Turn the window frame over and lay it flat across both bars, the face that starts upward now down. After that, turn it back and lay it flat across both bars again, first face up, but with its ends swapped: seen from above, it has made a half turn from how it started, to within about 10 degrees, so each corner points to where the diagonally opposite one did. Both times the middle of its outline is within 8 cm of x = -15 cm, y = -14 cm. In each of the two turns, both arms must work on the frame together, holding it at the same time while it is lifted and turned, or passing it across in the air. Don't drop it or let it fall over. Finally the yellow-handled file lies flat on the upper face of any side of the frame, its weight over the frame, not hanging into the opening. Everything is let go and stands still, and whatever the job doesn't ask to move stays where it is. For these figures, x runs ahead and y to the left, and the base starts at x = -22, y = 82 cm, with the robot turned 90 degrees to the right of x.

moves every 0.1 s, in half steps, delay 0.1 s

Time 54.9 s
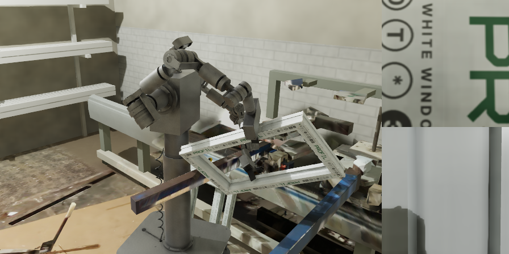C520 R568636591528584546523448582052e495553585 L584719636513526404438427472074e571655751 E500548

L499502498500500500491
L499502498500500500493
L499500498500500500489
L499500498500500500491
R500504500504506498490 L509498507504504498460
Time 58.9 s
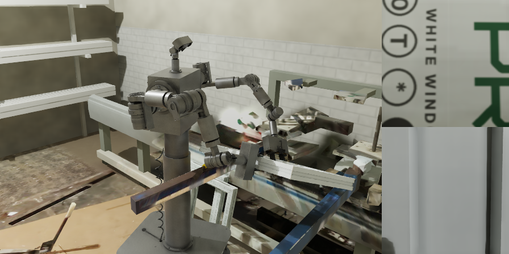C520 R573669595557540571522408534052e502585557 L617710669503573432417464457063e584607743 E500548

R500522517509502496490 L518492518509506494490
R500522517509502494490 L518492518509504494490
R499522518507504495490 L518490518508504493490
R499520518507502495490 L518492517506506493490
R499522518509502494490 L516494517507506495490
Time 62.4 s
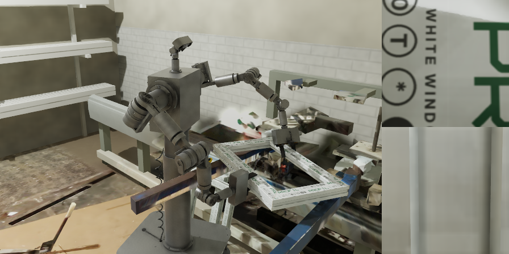C520 R576704622575501566502400499052e507643569 L638708695513590457406497466063e583602739 E500548

R498506505 L503504501
R498508505 L502506499501504497490
R498508505 L500508500
R498508505501500497490 L500506500
R498506505 L500506500
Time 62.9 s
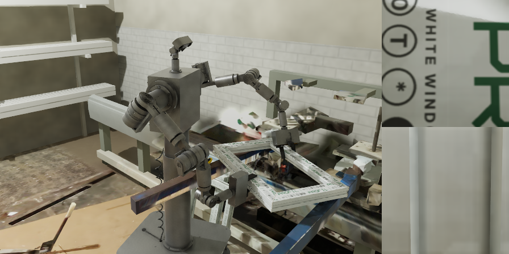C520 R576707623575500566501400499052e507645570 L638710695513590458406498466063e583604739 E500548

R498506505 L501504502
R499504503 L501504502
R499502503
R497502503 L499504498
R497504503 L501504497
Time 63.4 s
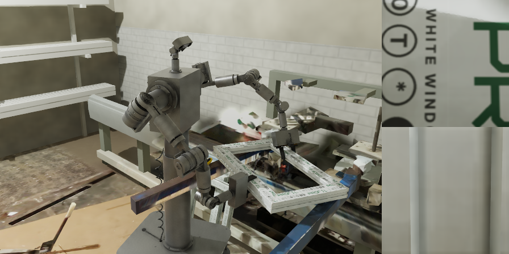C520 R576708623575500566501400499052e506647571 L638711695513590458406498466063e583605739 E500548

R499504503 L500504500
R499502503 L500504500
R497502503
R497502503 L500502500
R500502504 L500504500
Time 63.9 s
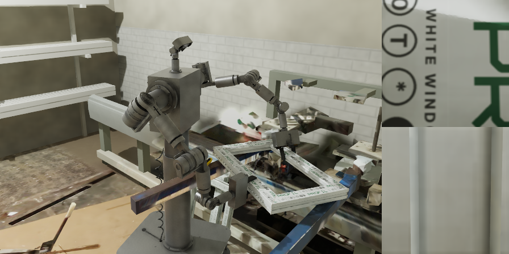C520 R576709623575500566501400499052e506648571 L638712695514590458406498467063e583606739 E500548

R499504503 L500506500
R497502503
R498502505
R498504505 L500504500
R497504503 L500506500
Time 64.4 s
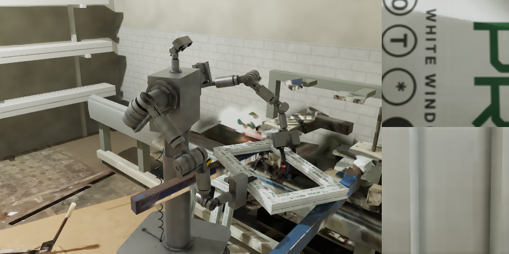C520 R576710623575500566500400499052e505649572 L639712695514589457406499467063e583606739 E500548

R497502503
R497502503501500502530 L500500500502502499519
R497502503501500502530 L500500500502502499519
R497500503500498500522 L500500500500500500513
R497502503
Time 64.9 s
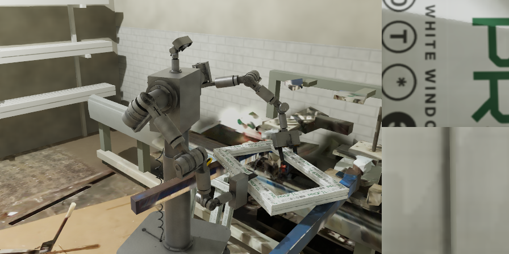C520 R576709623575498566500400498080e505649572 L639712695514590458405499468081e583607739 E500548

R499504503
hold
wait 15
R499500498500500500460 L500500500500500500460
R499500498500500500460 L500500500500500500460
R500500500502502499460 L500500500500500500460
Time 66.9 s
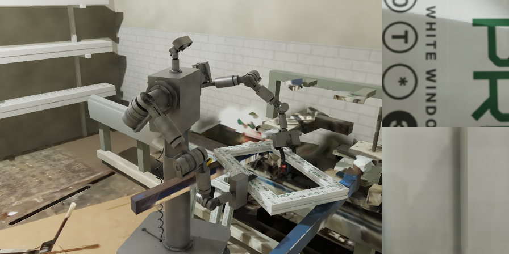C520 R576709623575499566500400498060e505649572 L638712695513590458405499468064e583607739 E500548

R500498500502502499460 L500500500499500498460
R500498500500500500460 L500500500500500500460
R502498499500500500460 L500500500500502500460
R500480496 L498484496
R499460492499498503490 L496468495498500501490
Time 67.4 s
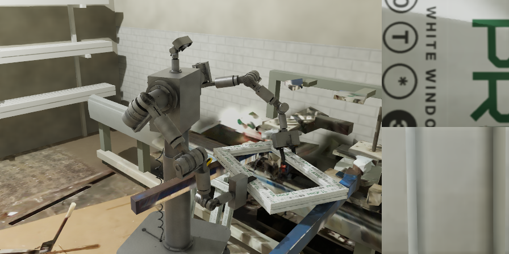C520 R576709624575500566501400499053e506649572 L638712695513590458405499467063e583606739 E500548

R502460488 L497472493498498501490
R503470486498500501490 L498482490498500501490
R501474487496498502490 L495488489496500502490
R500472485 L494488490496498502490
R500474485496498502490 L494486491
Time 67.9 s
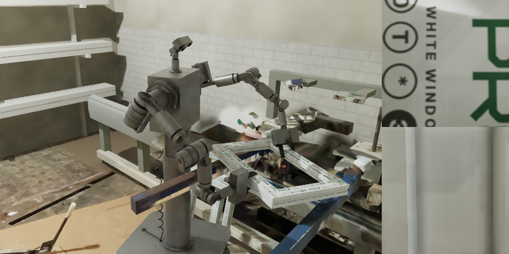C520 R575701621574503568503400501053e508638566 L636707693512589456406496466063e582602739 E500548

R503480490 L497490493498500501490
R504480488498500501490 L496494491496500502490
R500478485497498503490 L493496488494500502490
R500476483495498504490 L490496487494498502490
R501474482496498502490 L491496489496500502490
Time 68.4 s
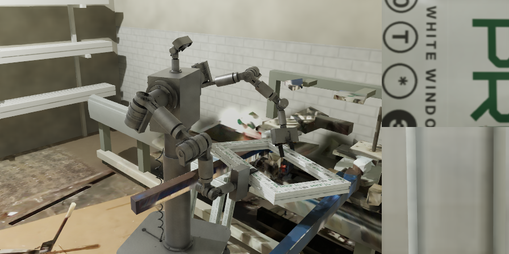C520 R575696617572507569505400505053e509630563 L634706691511588454407492464063e582600739 E500548

R501474482496498502490 L492496486497500503490
R501476482497498503490 L492496486496500502490
R501476482495498504490 L490498487494498502490
R500476483495498504490 L490498485495498504490
R501476482495498504490 L490500485494500502490
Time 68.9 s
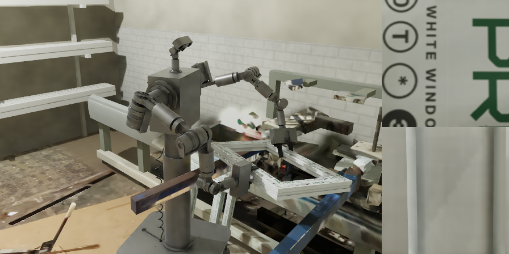C520 R575690613570512570509401509053e508620559 L632705687509586450408487462063e582600739 E500548

R501476482495498504490 L490500485494498502490
R500476483497498503490e491468482 L490500485494498502490
R501476482496498502490e489470483 L490500485494500502490
R503476480494498502490 L487502484495500504490
R499476481493498505490 L486504482495498504490
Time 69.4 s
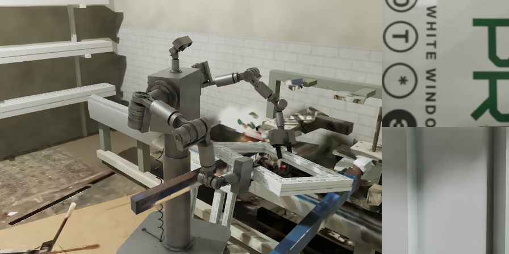C520 R574685608567518571512402514053e507611556 L629705683507584446410482460063e582600739 E500548

R500476483495498504490 L486504482494498502490
R501476482495496504490 L487504484493498503490
R501476482493496505490 L487504484493498503490
R501476482495498504490 L486504482494500502490
R500476485495498504490 L484504481493498503490
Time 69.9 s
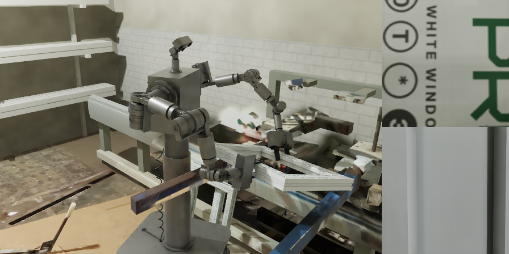C520 R574679603564526572515403521053e505601555 L625707679505581442412476459063e583602740 E500548

R500474485493498505490 L484506481493498503490
R502474484493498505490 L484506481493498505490
R501474482493498505490 L484506481493498505490
R500474483493496505490 L484506481493498503490
R500476485493496503490 L485506480491498504490
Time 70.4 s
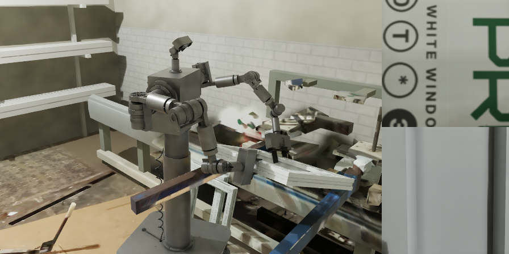C520 R573673598561534572520406528053e503592555 L620708673503577437415469458063e583604741 E500548

R501476487493498505490 L485506480493498503490
R501476487493498505490 L483506479493498503490
R501476487493498505490 L481506480491498504490
R500476489493498505490 L482508482491498504490
R500476489493498505490 L484506481493498503490
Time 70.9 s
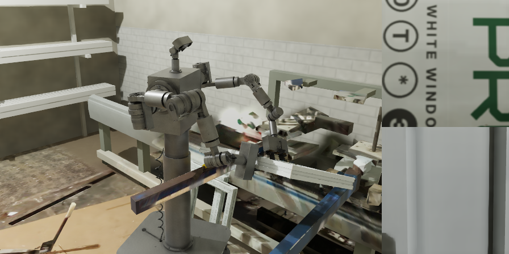C520 R573668594556542571522409536052e501584556 L616710668503572431418462457063e584608742 E500548

R500476489493498505490 L483506479493498503490
R501476491493498505490 L483506479491498504490
R501476491493498505490 L481506480491498504490
R499478492493498505490 L482506482493498503490
R500478494493498505490 L484506481493498503490
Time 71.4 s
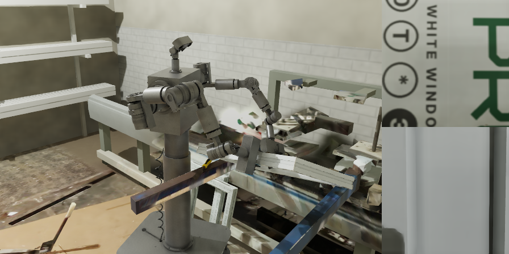C520 R573662591552550569525414544052e500576559 L611712663502567426421455458063e585613744 E500548

R501478493493498505490 L483506479491498504490
R501478493493498505490 L484506481491498504490
R500478494493498503490 L482506482493498503490
R498476496493498503490 L481504480492498501490
R499476498493498505490 L481504480490498502490
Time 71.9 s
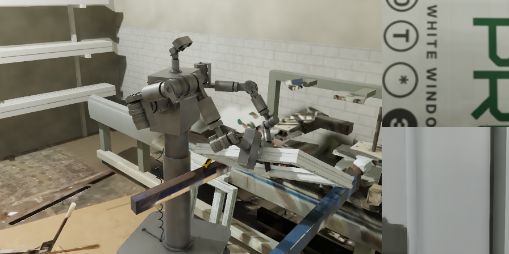C520 R572657589548557566527418551052e498570563 L606714658501561421424449460063e585619745 E500548

R499478498491498506490 L482506482491498504490
R499478498491498506490 L482506482491498504490
R499478498493498503490 L481504480490498502490
R500478500493498503490 L481504480490498502490
R499478503491498504490 L482504482490498502490
